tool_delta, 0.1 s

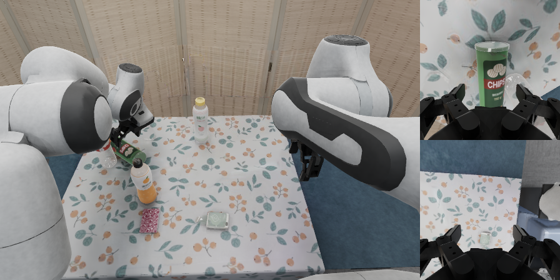R 227 524 426, -1 100 -1, 6 -1 -100, 85. L -320 728 715, -25 97 2, -59 -13 -79, 85. Camera 832, 0 71 70, 100 0 0

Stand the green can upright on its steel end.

L501500504500500501500
